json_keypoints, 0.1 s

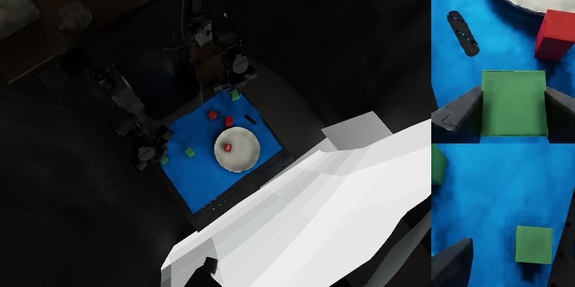R 450 -216 90, 42 11 -90, 26 -96 0, 54. L 422 169 121, 55 -15 -82, -26 -97 0, 26. Camera 681 -114 1046, -15 10 -98, 58 82 0
{"right": {"points": [400.0, -229.5, 198.2, 440.4, -180.1, 90.1, 460.0, -251.8, 90.2]}, "left": {"points": [355.1, 187.0, 219.3, 415.7, 146.5, 121.3, 427.6, 190.9, 121.1]}}

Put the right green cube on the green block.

{"right": {"points": [378.8, -245.0, 196.1, 418.5, -199.0, 86.2, 434.0, -271.7, 86.5]}, "left": {"points": [355.2, 187.2, 219.2, 416.6, 149.9, 121.1, 426.8, 187.8, 120.9]}}
